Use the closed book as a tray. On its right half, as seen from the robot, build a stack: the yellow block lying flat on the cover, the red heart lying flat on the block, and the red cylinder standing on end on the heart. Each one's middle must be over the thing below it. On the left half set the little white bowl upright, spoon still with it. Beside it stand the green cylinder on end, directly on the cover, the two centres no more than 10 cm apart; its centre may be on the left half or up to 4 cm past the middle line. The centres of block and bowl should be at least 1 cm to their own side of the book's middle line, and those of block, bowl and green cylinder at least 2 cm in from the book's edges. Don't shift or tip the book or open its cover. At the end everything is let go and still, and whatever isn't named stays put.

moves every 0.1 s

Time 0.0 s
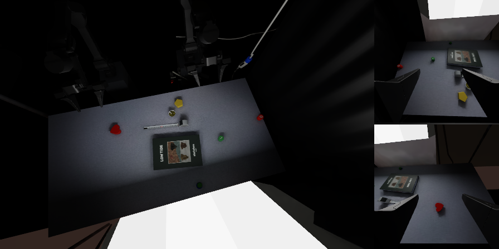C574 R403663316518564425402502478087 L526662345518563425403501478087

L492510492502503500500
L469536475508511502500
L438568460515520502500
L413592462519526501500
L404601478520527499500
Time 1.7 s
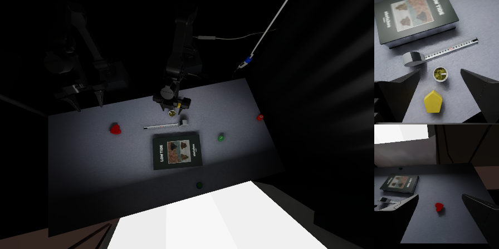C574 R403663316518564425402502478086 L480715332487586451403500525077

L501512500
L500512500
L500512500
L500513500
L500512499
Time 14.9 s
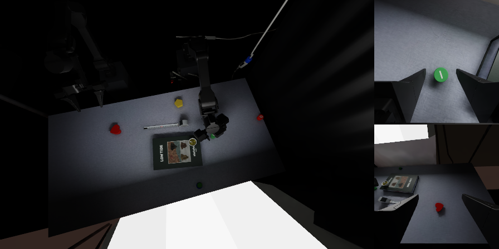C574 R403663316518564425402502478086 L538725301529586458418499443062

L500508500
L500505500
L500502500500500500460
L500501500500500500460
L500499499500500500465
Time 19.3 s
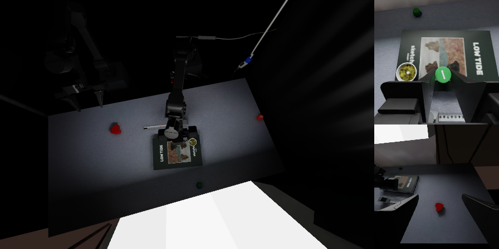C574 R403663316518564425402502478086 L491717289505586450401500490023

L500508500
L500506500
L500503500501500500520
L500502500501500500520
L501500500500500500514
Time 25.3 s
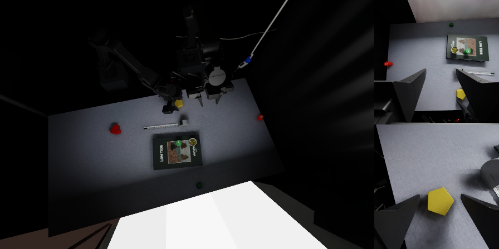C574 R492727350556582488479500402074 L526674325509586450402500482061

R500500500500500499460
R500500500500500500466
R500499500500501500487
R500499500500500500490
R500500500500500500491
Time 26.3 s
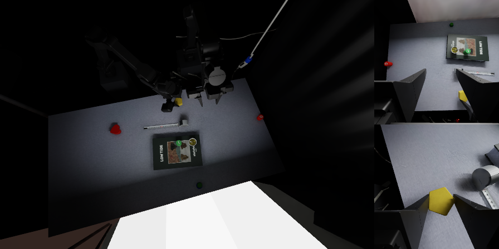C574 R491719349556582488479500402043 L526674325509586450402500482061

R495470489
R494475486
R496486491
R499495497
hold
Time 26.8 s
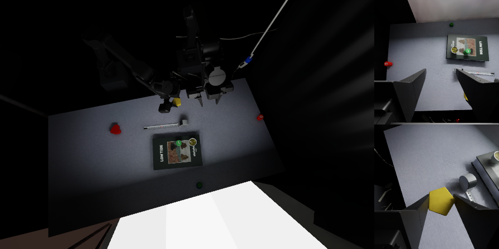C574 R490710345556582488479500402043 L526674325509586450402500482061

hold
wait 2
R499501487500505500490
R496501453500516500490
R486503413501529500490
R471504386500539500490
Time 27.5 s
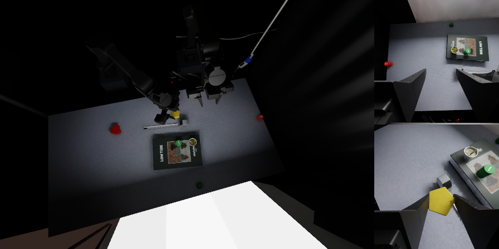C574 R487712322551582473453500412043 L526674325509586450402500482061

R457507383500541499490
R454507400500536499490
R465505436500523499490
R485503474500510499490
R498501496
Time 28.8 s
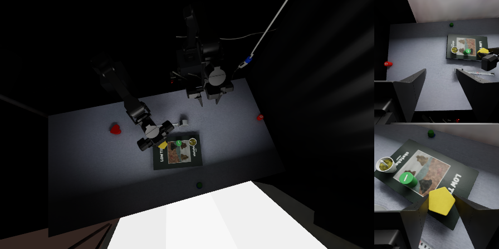C574 R471717288535582454421500439043 L526674325509586450402500482061

R500511500
R499508500
R499506500
R500503500500500501520
R500501500500500501520
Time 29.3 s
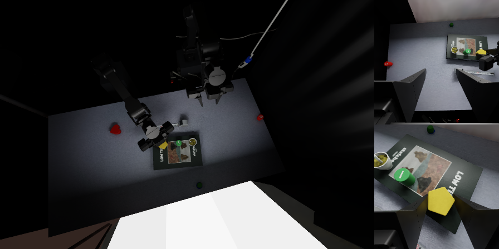C574 R471719288535582454421500439056 L526674325509586450402500482061

R500501500500500500514
hold
hold
hold
hold
R500487500
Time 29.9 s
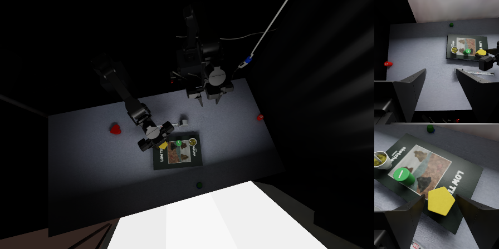C574 R471719288535582454421500439061 L526674325509586450402500482061

R499474501
R495469507500500500524
R491472512500500500524
R493486509500500500512
R498496503
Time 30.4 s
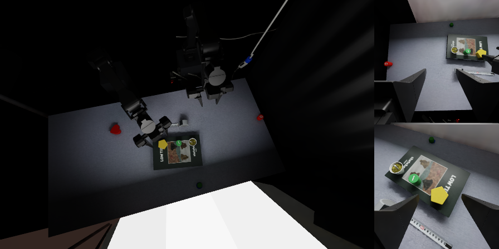C574 R469708291535582454421500439085 L526674325509586450402500482061

hold
hold
hold
R495501500501502500500
R483503499502507501500
R466505499502514500500
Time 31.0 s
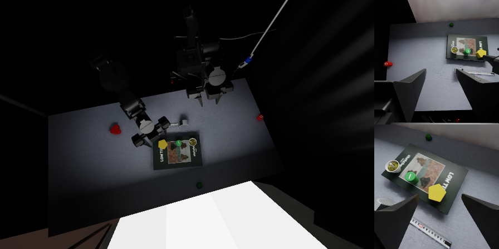C574 R465709291532582453417501444085 L526674325509586450402500482061

R450507500502521500500
R438511504502525500500
R429512508502529500500
R425514514502531499500
R424516520501531499500
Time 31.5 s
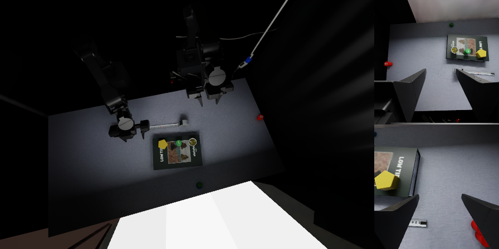C574 R432714295507584446401501488085 L526674325509586450402500482061

R428516525500530500500
R435515527499528500500
R447513526498523499500
R460510521498518499500
R475506513499511500500
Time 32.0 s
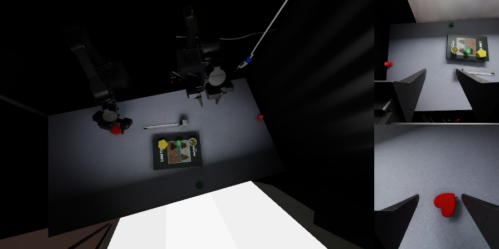C574 R405720307485583446404501528085 L526674325509586450402500482061

R490502505499505500500
hold
hold
hold
hold
R500504501500502500500
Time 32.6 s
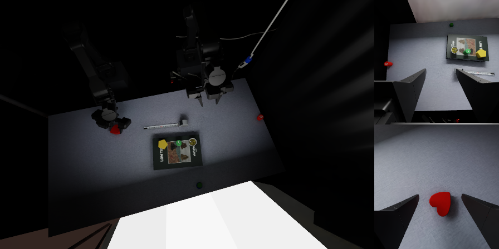C574 R403720308483582446405501530085 L526674325509586450402500482061

R499510501500505500500
R500513500501504500500
R500513500501503500500
R500513500
R500514500
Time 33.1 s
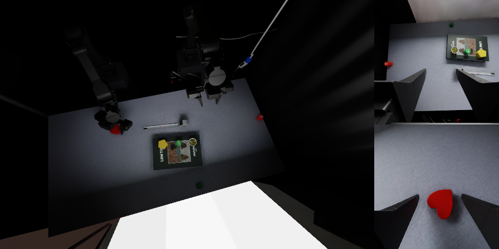C574 R403726308480582447406500535085 L526674325509586450402500482061

R500510500
R500505500
R500502500499500500460
R500501500499500500460
R500501500500500500465
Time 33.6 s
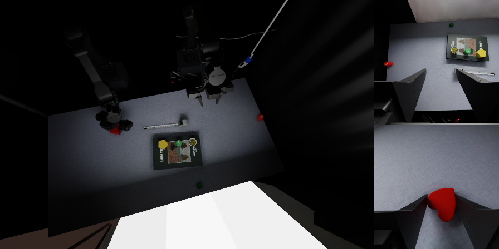C574 R403728308480582446406500535048 L526674325509586450402500482061

R500500500500500500487
R501499499500500500490
R500500500500500500491
R500500500500500500491
R500486501
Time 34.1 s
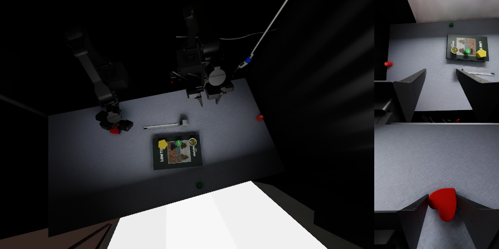C574 R403727308480582447406500535046 L526674325509586450402500482061

R500471501
R504460499
R509456498
R516460497
R519466495
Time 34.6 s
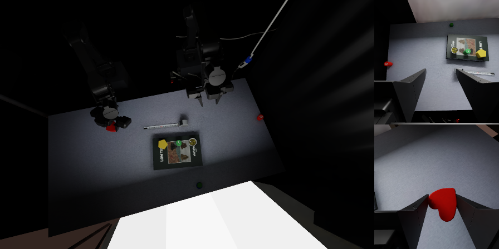C574 R407709307480582446406500535046 L526674325509586450402500482061

R512481497
R504494499
hold
hold
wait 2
R505500498501498499490
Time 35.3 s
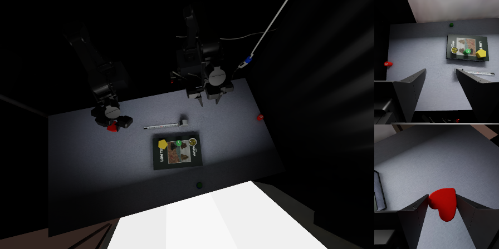C574 R410706306480582447406500535046 L526674325509586450402500482061

R517499490501492499490
R536498481502483500490
R553498475502475500490
R566498472502470500490
R575500473501466500490
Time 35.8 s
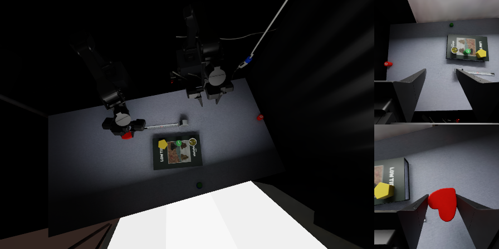C574 R433706295501584446400501499046 L526674325509586450402500482061

R580501476499464500490
R579503482497464500490
R573504488496467500490
R563505493496472500490
R549504497497478499490
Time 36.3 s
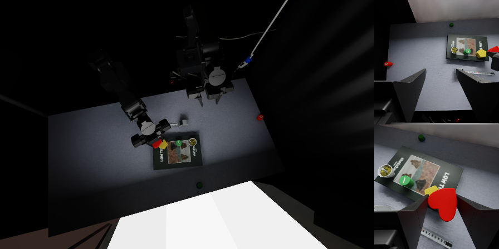C574 R468709289531583453416500446046 L526674325509586450402500482061

R530502499498486499490
R512501500499494500490
R502499499
hold
hold
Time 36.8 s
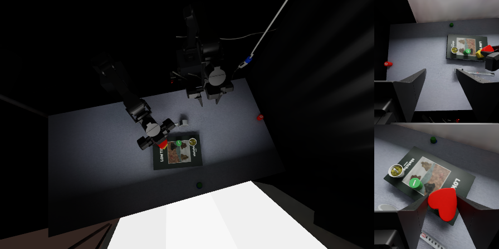C574 R473710288535582455421500439046 L526674325509586450402500482061

hold
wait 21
R500504500
R500509500
R500510500
R501510500
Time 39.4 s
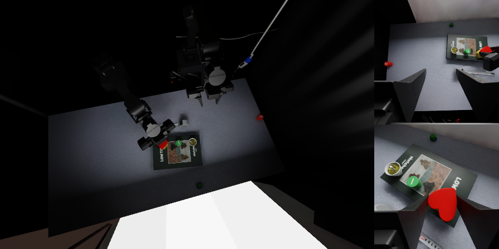C574 R473712288535582455421500439046 L526674325509586450402500482061

R501507500
R500505500
R500502499500500500520
R500501500500500500520
R500499500500500500514
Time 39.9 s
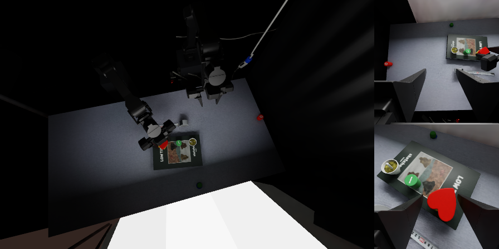C574 R473714288535582455421500439066 L526674325509586450402500482061

hold
hold
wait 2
R498484501
R496470502
R481463505500503499506
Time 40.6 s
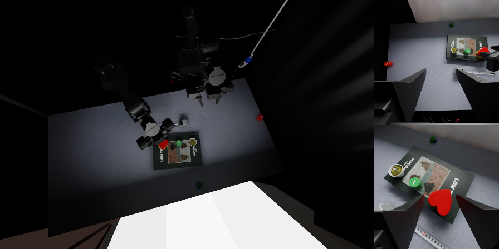C574 R472707289535582455421500439065 L526674325509586450402500482061

R466465508500506500506
R456469511500507500507
R456470512500506500500
R457470512500506500508
R457470512501507500505
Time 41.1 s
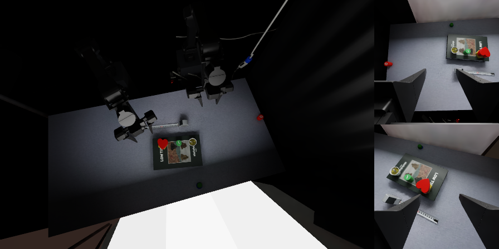C574 R451690294530582451414500449077 L526674325509586450402500482061

R456469512500507500508
R456469511500507500500
R461474510500506501506
R467477510500504501500
R483487505
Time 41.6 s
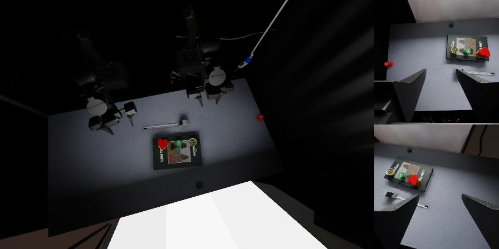C574 R432677298524582448409500458085 L526674325509586450402500482061

R494496501
hold
hold
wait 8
L504501498500498500500
L516507492499494499500
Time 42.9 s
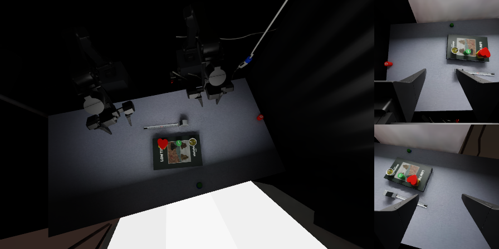C574 R431676298524582448409500458085 L527674325510586450402500480061

L532515485497489498500
L548524480496483497500
L561531478495479496500
L571536481494476495500
L579539488493474494500
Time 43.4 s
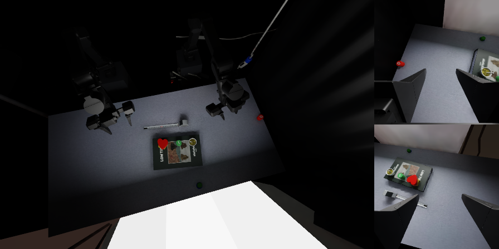C574 R431676298524582448409500458085 L555688316532580450414504450061

L583541496492472494500
L583542505492472494500
L580541513492473494500
L573538520493474494500
L562534524493477494500
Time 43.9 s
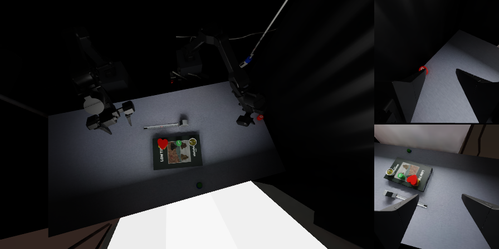C574 R431676298524582448409500458085 L594708321562569463446503416061

L550529524494481495500
L536521520495486496500
L521513513497492498500
L508505505499497499500
L502501501
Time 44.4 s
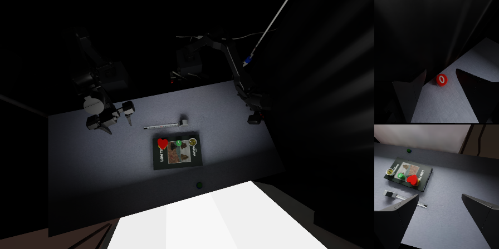C574 R431676298524582448409500458085 L607716328571564470462499408061

hold
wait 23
L499504499
L498510498
L499513499
L499513500
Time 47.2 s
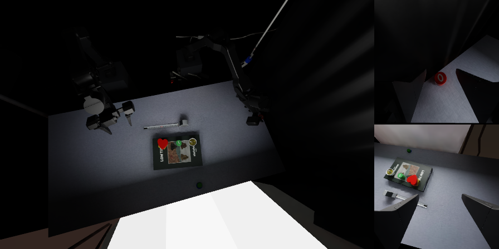C574 R431676298524582448409500458085 L606720327571564470461500408061

L499512500
L500513500
L500513500
L500512500
L500509500
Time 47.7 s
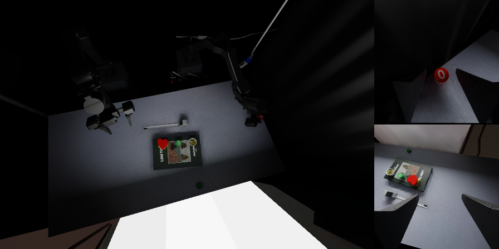C574 R431676298524582448409500458085 L606725327571564470462500408061

L500506500
L500503500500500500460
L500501500500500500460
L500501500500500500466
L500501500500500500488
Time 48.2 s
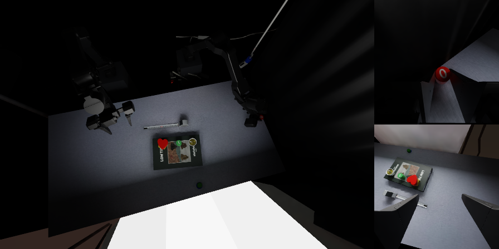C574 R431676298524582448409500458085 L606726327571564470462500408024

L500500500500500500490
L500500500500500500491
L500499500500500500491
L500487501
L500475501
L499464500
L498459499
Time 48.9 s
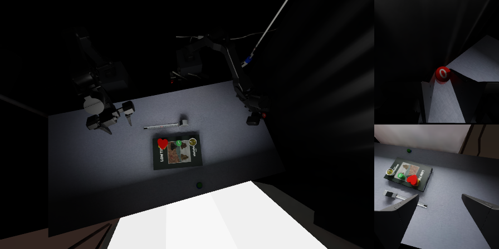C574 R431676298524582448409500458085 L606716327571564471462500408023

L490460498
L483460496
L480465495
L488481497
L497495499
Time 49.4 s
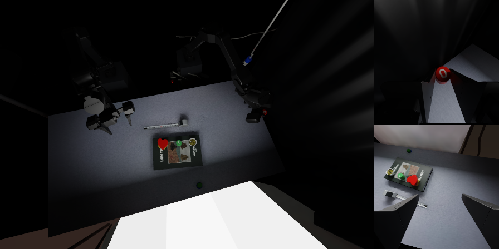C574 R431676298524582448409500458085 L600701325571564470461500408023

hold
hold
hold
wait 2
L492501493500503501490
L470502471501513502490
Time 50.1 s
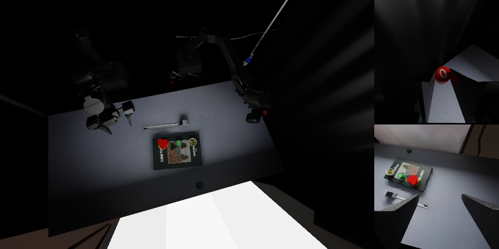C574 R431676298524582448409500458085 L598702324570564469459500409023

L438504446502527502490
L404505427503540502490
L375505423502549502490
L352503430501555501490
L337501445500557500490
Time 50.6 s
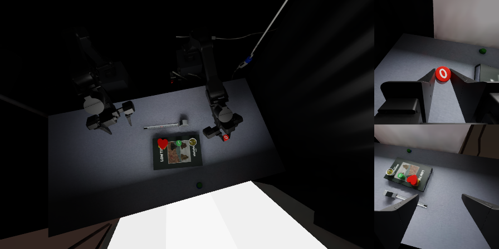C574 R431676298524582448409500458085 L541704290527568431407500463023

L397501472500535500490
L399499486499533499490
L381497494497540499490
L361497503496545499490
L389497512497537500490
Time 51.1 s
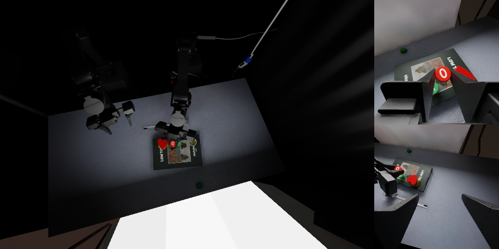C574 R431676298524582448409500458085 L480703286475565428405500532023

L440498510498520500490
L476498504499508500490
L496499500
hold
hold
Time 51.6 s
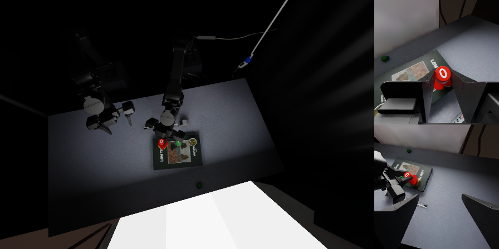C574 R431676298524582448409500458085 L470703287468564431410500543023

hold
hold
L500503500
L500508500
L500512500
L500512500
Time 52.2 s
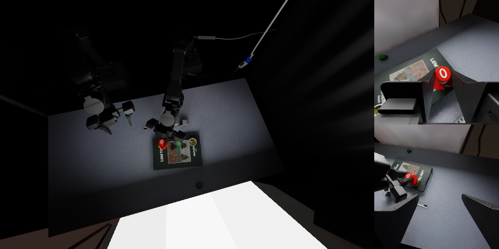C574 R431676298524582448409500458085 L470706287468564431410500543023

L500508500
L500505500
L500503500500500500520
L500502501500501500520
L500502501500500500514
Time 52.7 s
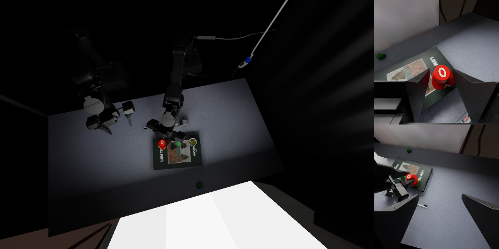C574 R431676298524582448409500458085 L470708287467564431410500543044

hold
hold
hold
hold
L501487500
L501472501
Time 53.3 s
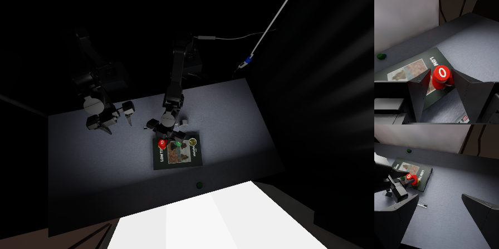C574 R431676298524582448409500458085 L470705287467564431410500543042

L506461512500500500514
L510459522500500500514
L514463530500500500524
L515466534500501500516
L515472531501500500521
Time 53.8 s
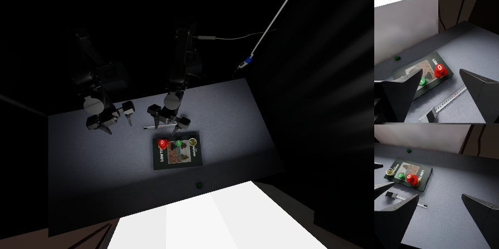C574 R431676298524582448409500458085 L476686299467564431410500543078

L512476526501500500510
L506486514500500500506
L501496505
hold
hold
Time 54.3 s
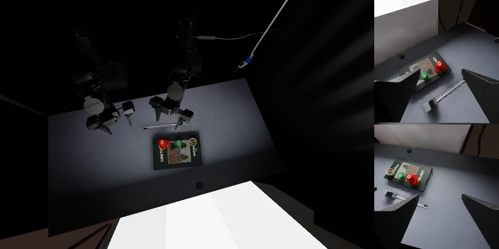C574 R431676298524582448409500458085 L478681304467564431410500543085

hold
hold
hold
hold
hold
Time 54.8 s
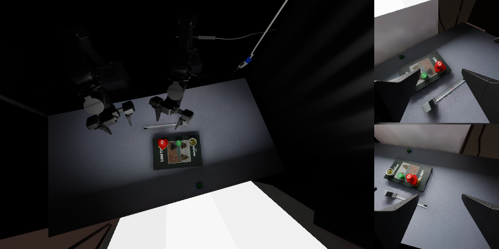C574 R431676298524582448409500458085 L478681304467564431410500543085

hold
hold
hold
hold
hold
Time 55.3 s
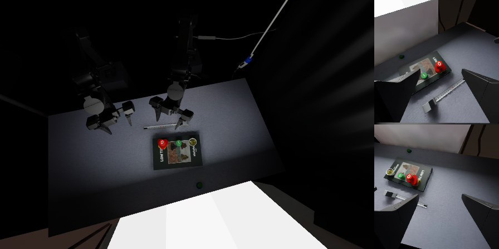C574 R431676298524582448409500458085 L478681304467564431410500543085

done
